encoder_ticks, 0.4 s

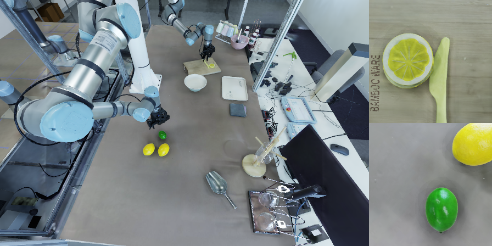R joints 22 -124 124 -48 105 122, 207 -524 100, 0 0 -100, -74 -68 0, 78. L joints -47 -114 -86 -105 -121 14, 542 358 46, 0 1 -100, -92 -39 -1, 35. Camera 423 -1134 997, -4 58 -81, 100 7 1
2296,641,3461,1496,3239,3435,78,1513,753,1068,851,671,2202,35

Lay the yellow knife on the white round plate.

2296,641,3461,1497,3239,3435,78,1523,746,1094,827,677,2194,34
